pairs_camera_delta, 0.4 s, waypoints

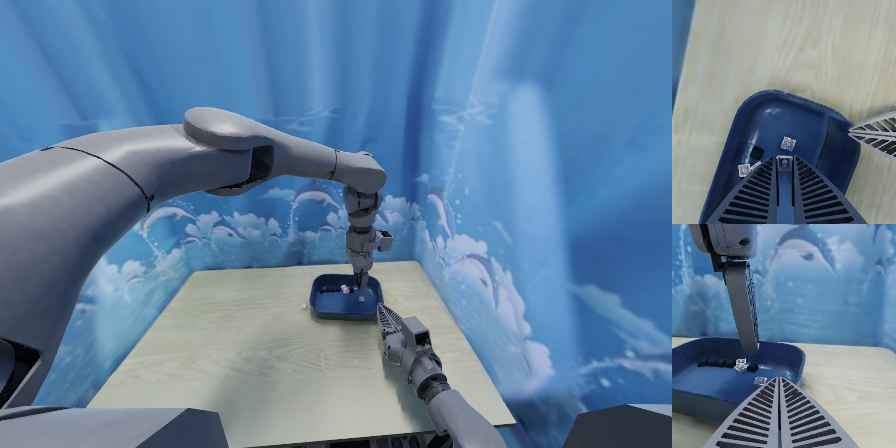R 141 264 610, -22 -25 94, 97 -13 19, 0. L 80 209 663, 4 83 56, 28 53 -80, 16. Base. Camera 602, -1 -86 -51

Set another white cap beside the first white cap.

R: rotation rx=+0.0 ry=+0.1 rz=+0.0 | L: position x=-137 y=+30 z=-63 rotation rx=-1.5 ry=+1.6 rz=+1.9 grip=-3 | base forward=+0 left=+0 turn_left=+0.0
